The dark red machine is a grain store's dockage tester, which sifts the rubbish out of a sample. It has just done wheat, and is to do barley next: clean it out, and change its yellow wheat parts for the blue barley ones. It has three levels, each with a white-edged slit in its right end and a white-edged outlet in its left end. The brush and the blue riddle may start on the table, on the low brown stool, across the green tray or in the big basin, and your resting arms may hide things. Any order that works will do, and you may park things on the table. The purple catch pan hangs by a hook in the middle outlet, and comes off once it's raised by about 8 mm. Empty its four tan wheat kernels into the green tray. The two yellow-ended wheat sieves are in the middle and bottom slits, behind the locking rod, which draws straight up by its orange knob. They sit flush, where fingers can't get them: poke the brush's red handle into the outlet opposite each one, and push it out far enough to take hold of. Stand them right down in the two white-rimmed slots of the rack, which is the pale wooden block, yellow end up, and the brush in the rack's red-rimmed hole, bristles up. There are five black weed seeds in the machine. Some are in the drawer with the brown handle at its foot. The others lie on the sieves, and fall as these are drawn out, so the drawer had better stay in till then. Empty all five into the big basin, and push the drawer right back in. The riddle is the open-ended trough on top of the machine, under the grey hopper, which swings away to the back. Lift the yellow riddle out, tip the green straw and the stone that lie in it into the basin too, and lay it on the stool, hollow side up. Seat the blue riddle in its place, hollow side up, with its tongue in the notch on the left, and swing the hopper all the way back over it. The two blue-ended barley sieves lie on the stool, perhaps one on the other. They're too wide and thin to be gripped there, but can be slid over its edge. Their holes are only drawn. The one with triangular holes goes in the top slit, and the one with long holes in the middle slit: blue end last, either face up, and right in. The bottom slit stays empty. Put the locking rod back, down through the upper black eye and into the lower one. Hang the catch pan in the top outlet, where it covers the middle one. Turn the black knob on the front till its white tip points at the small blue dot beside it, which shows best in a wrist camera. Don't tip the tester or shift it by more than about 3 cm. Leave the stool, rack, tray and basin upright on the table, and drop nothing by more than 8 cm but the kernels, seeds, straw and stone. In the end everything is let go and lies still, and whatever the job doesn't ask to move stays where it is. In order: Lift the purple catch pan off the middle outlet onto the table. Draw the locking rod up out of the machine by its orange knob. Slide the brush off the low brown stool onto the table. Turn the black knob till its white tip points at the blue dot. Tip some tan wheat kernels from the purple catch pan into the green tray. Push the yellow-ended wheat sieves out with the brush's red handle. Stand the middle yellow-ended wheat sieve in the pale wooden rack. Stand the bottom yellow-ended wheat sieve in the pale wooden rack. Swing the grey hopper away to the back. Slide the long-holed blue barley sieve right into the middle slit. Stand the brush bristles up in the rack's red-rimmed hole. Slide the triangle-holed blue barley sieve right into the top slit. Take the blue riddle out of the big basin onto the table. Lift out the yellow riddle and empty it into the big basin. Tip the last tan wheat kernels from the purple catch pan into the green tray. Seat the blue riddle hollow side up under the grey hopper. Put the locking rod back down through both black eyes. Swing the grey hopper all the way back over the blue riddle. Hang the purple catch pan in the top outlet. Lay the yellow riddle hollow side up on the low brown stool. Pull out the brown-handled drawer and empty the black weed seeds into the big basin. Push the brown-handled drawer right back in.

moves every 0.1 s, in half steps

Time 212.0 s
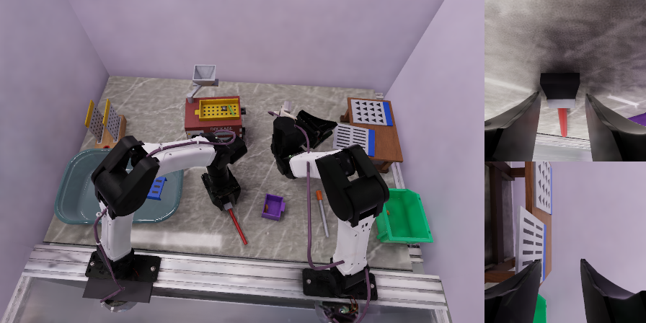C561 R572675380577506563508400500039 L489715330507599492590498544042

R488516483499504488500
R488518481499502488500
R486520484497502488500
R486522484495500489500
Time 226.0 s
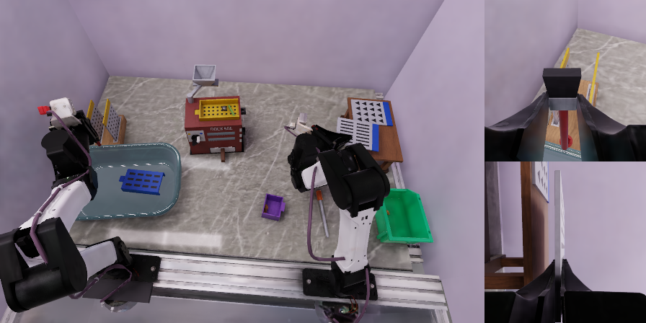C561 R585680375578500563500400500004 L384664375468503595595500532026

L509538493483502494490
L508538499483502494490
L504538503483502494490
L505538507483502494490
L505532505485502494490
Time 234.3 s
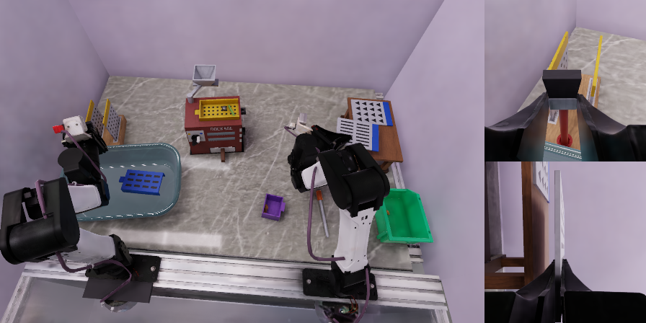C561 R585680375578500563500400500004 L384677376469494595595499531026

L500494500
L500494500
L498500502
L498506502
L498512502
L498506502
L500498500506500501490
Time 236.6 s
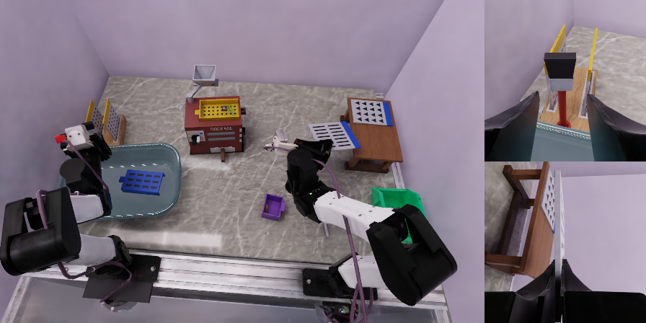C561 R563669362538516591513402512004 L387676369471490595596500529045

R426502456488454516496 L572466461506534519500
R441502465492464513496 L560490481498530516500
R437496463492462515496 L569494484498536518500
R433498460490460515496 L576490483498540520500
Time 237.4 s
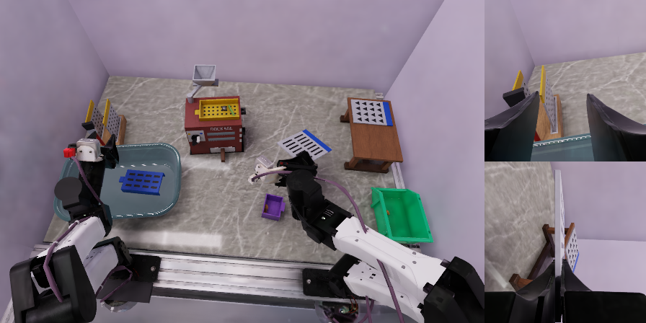C561 R542666350493526596518405527004 L406662361508475596598520497045

R411502444486446518496 L602506474501552528500
R409500445486446520496 L601502472506552530500
R408496443486446520496 L599504472506552530500
R408490441488444522496 L599504472508552529500
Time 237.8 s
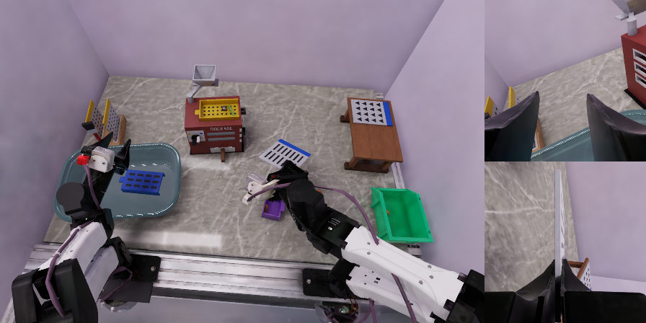C561 R530667342467531589516409538004 L419661358533474591591532476045

R406484441489444524496 L601494468512552529500
R406478441491444523496 L599488466514552531500
R404476439491444525496 L598488464516550530500
R402472437491442525496 L594486464516550530500
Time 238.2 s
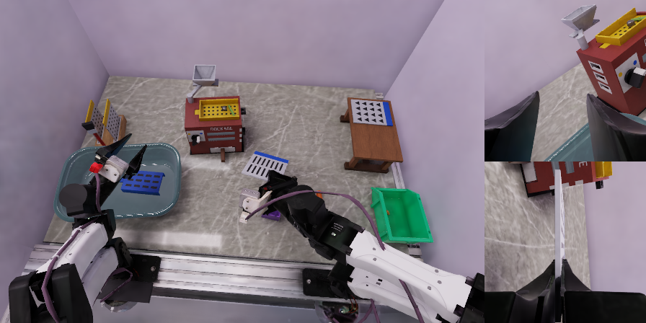C561 R518668335443534575512413548004 L433659353557475578578545457045

R402466437493442527496 L595482466516548530500
R402460437493442529496 L591478467518548530500
R426456453497456527496 L589470469520548530500
R446454470501470522496 L585476472515548528500
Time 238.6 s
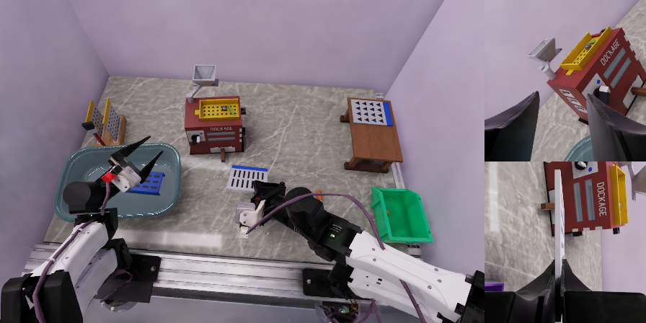C561 R508669327426534558506417556004 L446656348577477559559560447045

R466454484504484520496 L585484474512546529500
R475456493506492517496 L585490474510546529500
R479454496506494515496 L586498476508546529500
R481456496506496515496 L584502476508546529500
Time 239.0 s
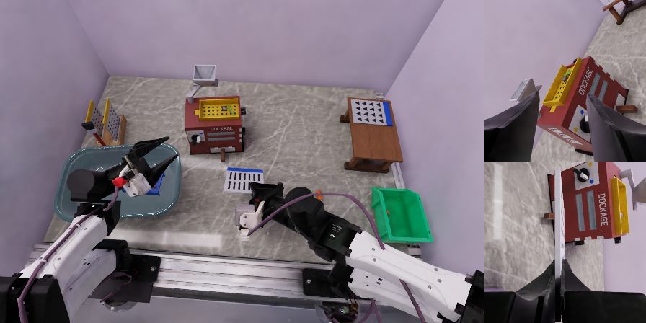C561 R506668326423532555506418557004 L459652343591483537537572442045

R484460498506496513496 L582512476508544529500
R488464499505498511496 L581516474508544529500
R492474501505500507496 L576522475508542529500
R498486502 L568524478505538528500
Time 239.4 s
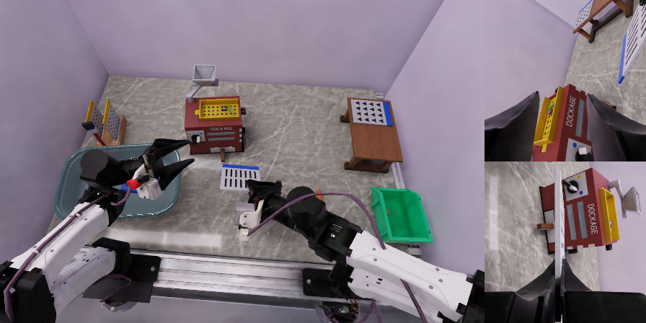C561 R504664326420527554509417555004 L471651339599493515515580442045

L556526481503532524500
R504502502 L539526485498522518500
R504504502 L531522486498518514500
R504504502 L527518487497516512500
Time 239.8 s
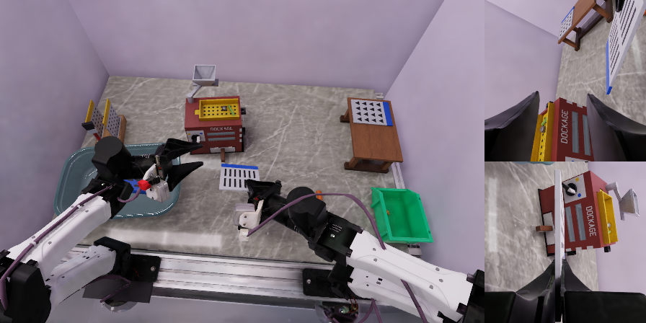C561 R504663326420526554510417554004 L476653338600500505503583444045

R504504502 L529512486497518512500
R504504502 L528510485497518510500
R504504502 L524510485497516510500
R504504502 L524512483497516510500
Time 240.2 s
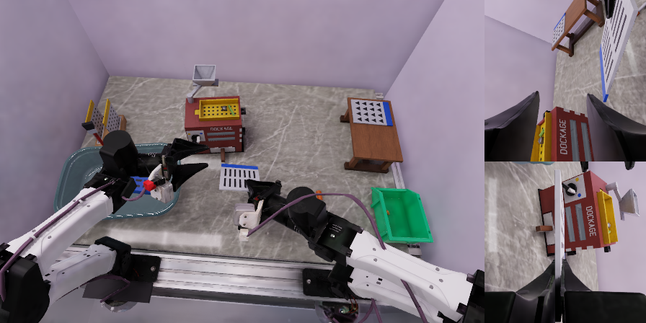C561 R504663326420526554510417554004 L480654337600504500496584446045

R504502502 L524510485497516510500
R504502502 L520508485497514508500
R504502502 L514508486495512507500
R502502502 L508508487493508505500
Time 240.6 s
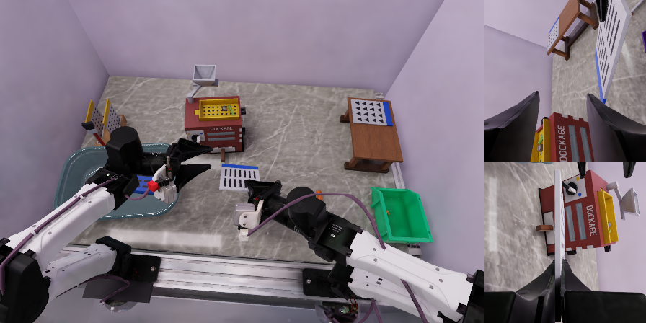C561 R504663326420527554509417555004 L482655337600507496492585448045

L509504489492508503500
L509500489494508503500
L509500489494508503500
L507500491494506503500
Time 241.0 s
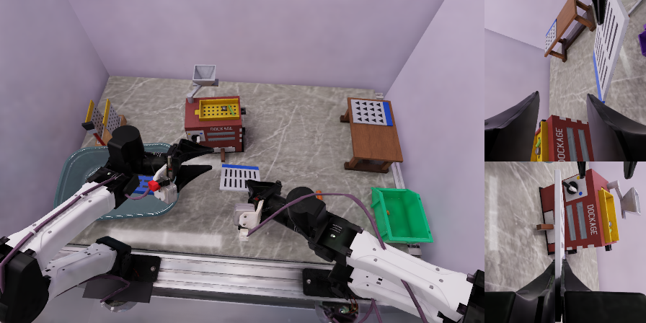C561 R504664326420527554509417555004 L482655336599508494490584447045

L503502494494504503500
L502504496
hold
hold
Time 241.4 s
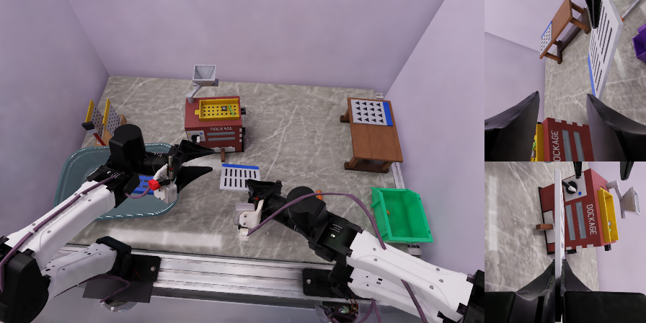C561 R504663326420527554509417555004 L483656335599509492488583445045

hold
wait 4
L495512491504498498500
L492526481508498497500
L488550467504498498500
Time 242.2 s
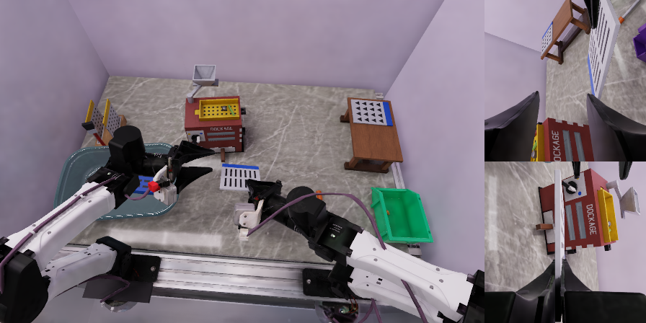C561 R504663326420527554509417555004 L482657334599509492489583446045

L485572456498498500500
L488556465
L492534481
L493514495
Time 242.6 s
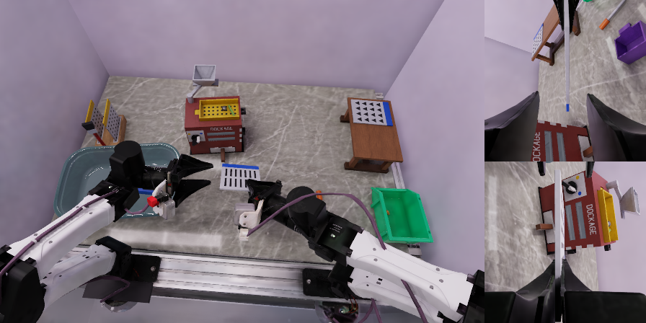C561 R504663326421527554509417555004 L481663329599509491488583446045

L494512499
L494514499
L513510507500490500500
L528504517502486498500
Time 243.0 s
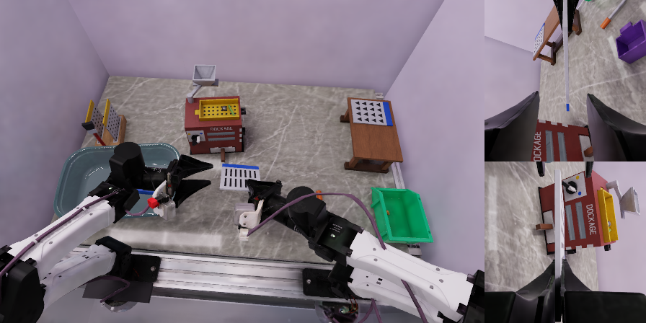C561 R504663326421527554509417555004 L482664329599508492489584447045

L537496522502482496500
L533500520500486498500
L524508515496490500500
L519512508494494501500
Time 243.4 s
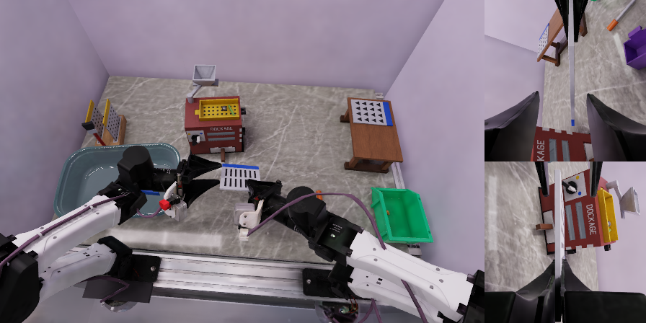C561 R504663326421527554509417555004 L487663329600508495491585448045

L519514504494498503500
L516512502
L516510500496500502500
L516508500
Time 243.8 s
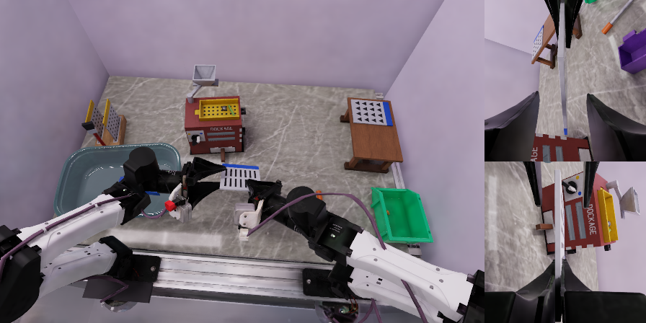C561 R504663326421527554509417555004 L490665328599509493489584446045

L514506500496500500500
L511502505
L505500507
L503498508
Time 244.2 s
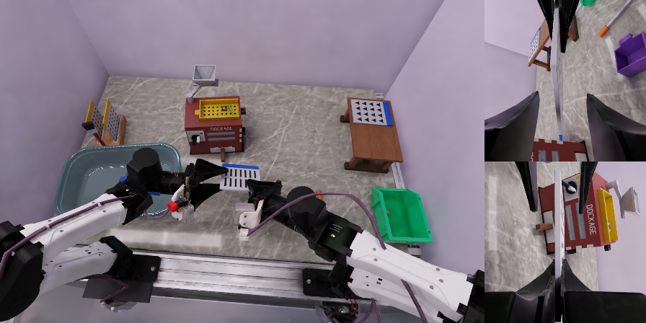C561 R504663326421527554509417555004 L491666327599509492488583446045

L503498508
L503498508
L503498506
L501498506
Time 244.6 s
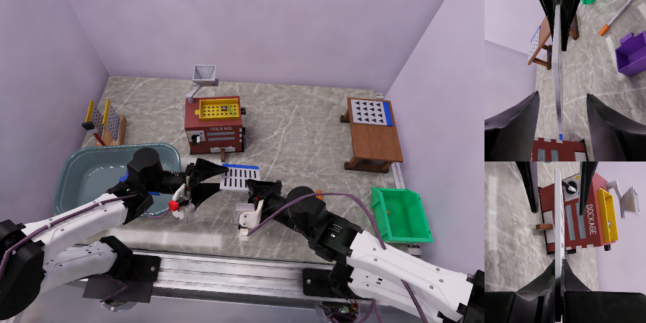C561 R504663326421527554509417555004 L491666328599509493488583445045

L500496504
hold
hold
hold
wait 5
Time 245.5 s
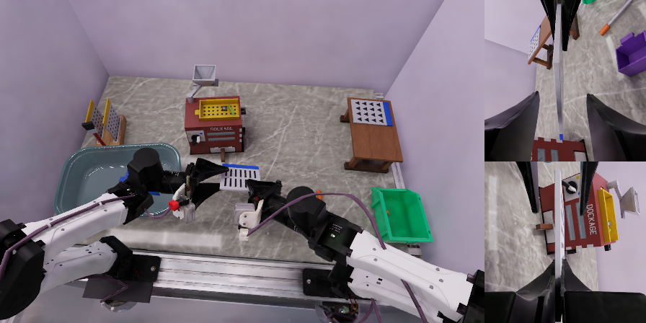C561 R504663326421527554509417555004 L491666328599509493489582445045

L500498500502500500460
L500498500502500500460
L500500500500500500468
hold
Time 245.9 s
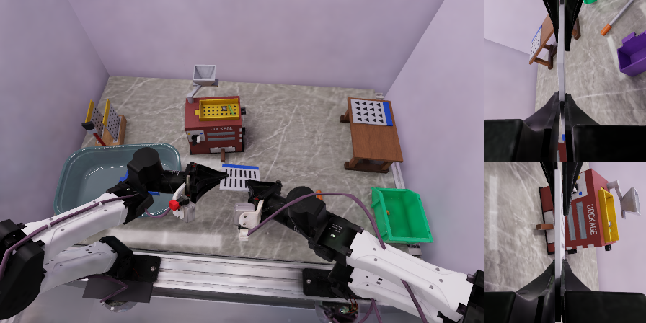C561 R504664326420527554509417555004 L491666328599509493489583445004

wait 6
R500500500500500500536
R500500500500500500536
R500500500500500500531
hold
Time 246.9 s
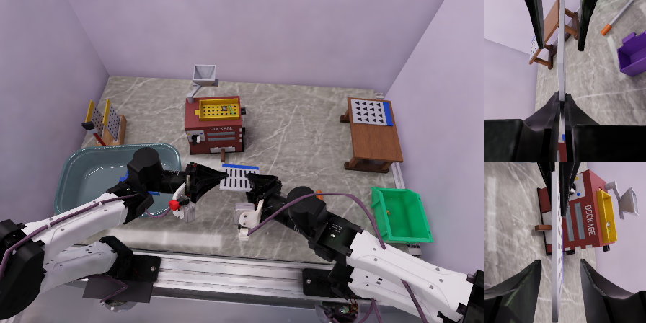C561 R504663326420526554510417554038 L491666329599509493489583445004

R502504498
R502504498
R502504498
R502504498
R502504498
R532508498
R562510497
R586514494
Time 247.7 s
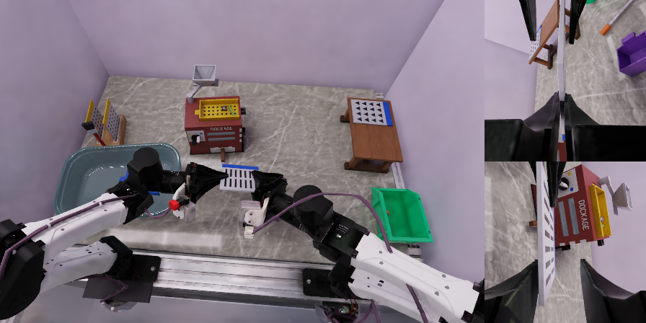C561 R509660327421523557513416553039 L491665329599509493489583445004

R571528487497496494500
R545544491484494502500 L500504498
R526548497473496511500 L500506496
R510558499464494518500 L492474497491498493497
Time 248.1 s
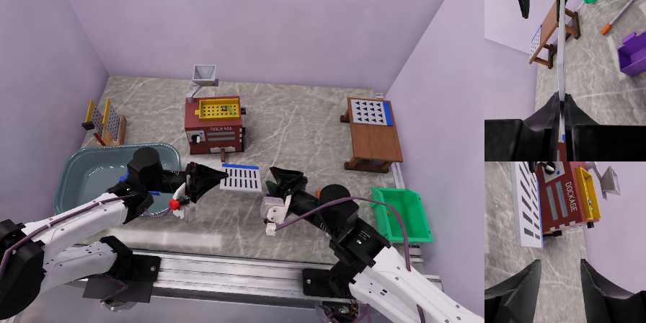C561 R519659329422520559519417553039 L491666329599509493489582444004

R502556498459496525500 L484442498482494484497
R489546495461494527500 L480422498479492478497
R485534494465494530500 L475396497478490470497
R488534497463496531500 L474384499478490468497
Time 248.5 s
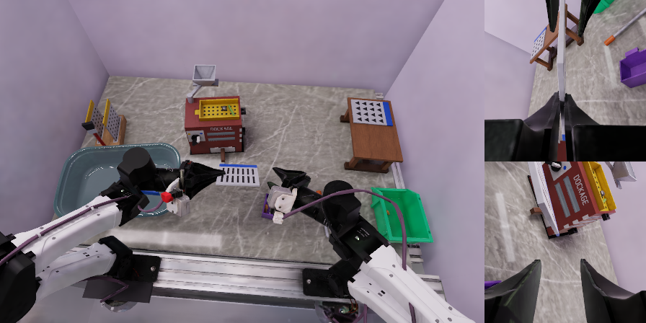C561 R520662330421519558529428563039 L489658328600501496496575434004

R490534499465498530500 L476390501478490468497
R490532501464500533500 L476384501476490467497
R490530501464500535500 L474376503474488465497
R492528501467500530500 L476386503478488468497
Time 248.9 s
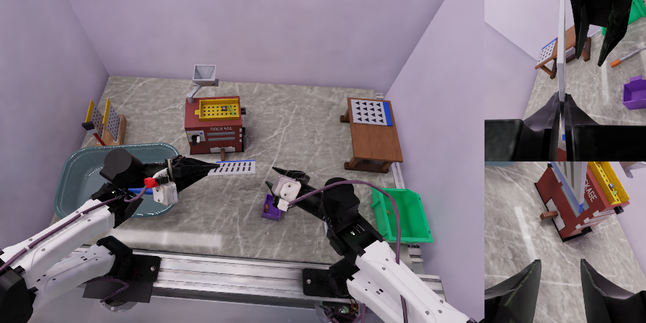C561 R520665333420516558540443571039 L487646326599489499506565424004

R492526503466500534500 L474386505475484463497
R492528503462500537500 L475394509471482459497
R493532505457502541500 L476406515464478456497
R493530505455502544500 L476414519462478454497
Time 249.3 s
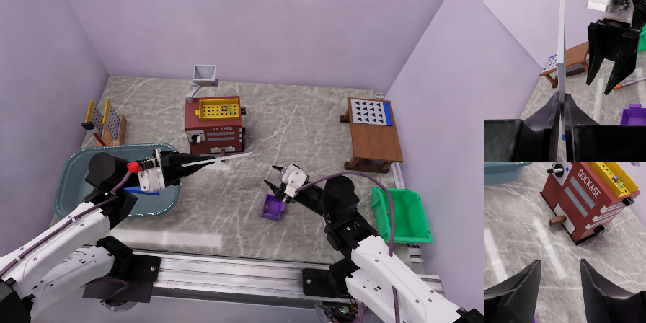C561 R520667335420511559551462577039 L484636327597477507518550415004

R493524505457502545500 L479430523462476450497
R493522507457502547500 L481444524460476450497
R495522505457502547500 L483462522460476448497
R495520505457502547500 L483478524456476451497
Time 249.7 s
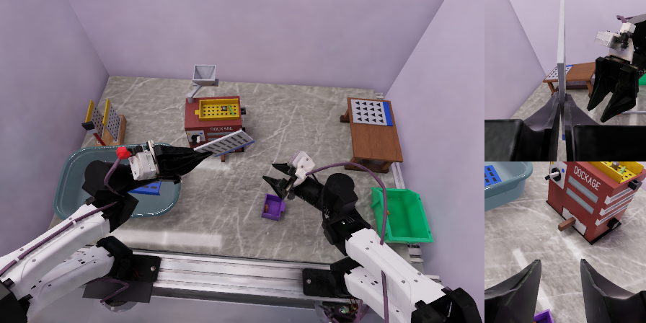C561 R521670339421506561560488579039 L484630329591462520532528409004

R494518503457502547500 L479484529456476451497
R495516505457504547500 L478482531456474449497
R497518504457504547500 L476482533458474449497
R498518504457504547500 L476484533456474449497
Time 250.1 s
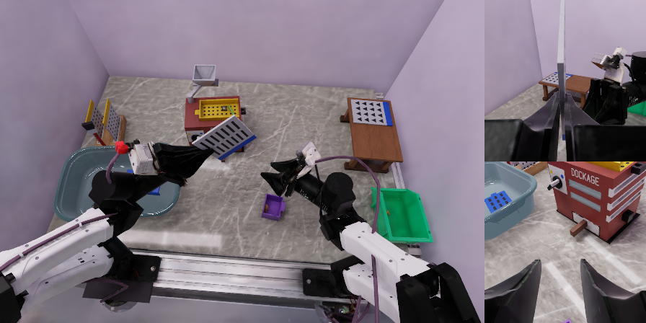C561 R520671342423501563563515576039 L484630331581453536541502409004

R500516504459506547500 L474484533458474449497
R500516504459506547500 L472486532458472449497
R501514506459506547500 L471488530458474449497
R503514510459508547500 L469490530456474449497
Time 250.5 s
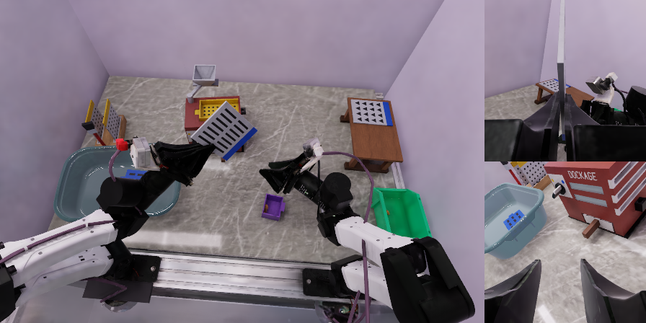C561 R519674344425498566559542569039 L484630334569449552546475415004

R505514509457510547500 L467490530456474449497
R507514507459510547500 L467492530456474449497
R507512509459510547500 L467492528456474451497
R507514509457512547500 L467490528456474451497
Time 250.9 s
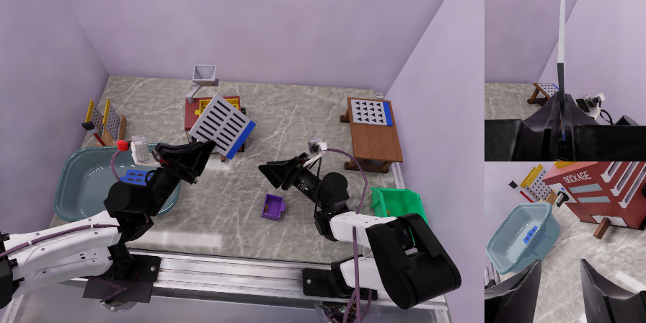C561 R519676347429496570551565556039 L483632336554452569546449428004

R505514511457510547500 L467486528458474449497
R503512512459510547500 L471486528458474449497
R502512518459510547500 L476494531458476449497
R501510522459512547500 L478502531458476449497
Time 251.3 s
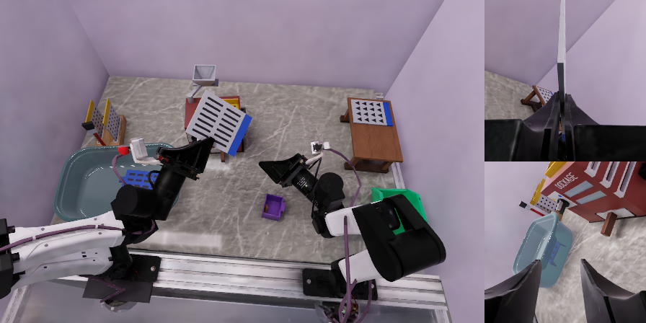C561 R519679350434497575539584538039 L482633339538459583540427445004

R495502529461512547500 L482526534456478451497
R490496535463510547500 L486544536456478451497
R485494540465508544500 L492562535460480452497
R483498542467508542500 L496570533462482454497
